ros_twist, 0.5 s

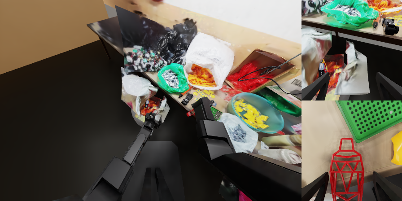R 488 -361 26, 5 -14 -99, -92 -39 1, 70. L 446 -18 63, 83 -44 -34, -46 -89 1, 75. Base. Camera 216 23 681, 50 0 -87, 0 -100 0

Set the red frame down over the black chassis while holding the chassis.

right_twist: {linear: {x: -0.001, y: 0.001, z: -0.009}, angular: {x: -0.01, y: 0.00, z: 0.00}}
right_gripper: {position: 0.063}
left_twist: {linear: {x: 0.000, y: 0.000, z: 0.000}, angular: {x: 0.00, y: 0.00, z: 0.00}}
left_gripper: {position: 0.075}
cmd_vel: {linear: {x: 0.000, y: 0.000}, angular: {z: 0.000}}
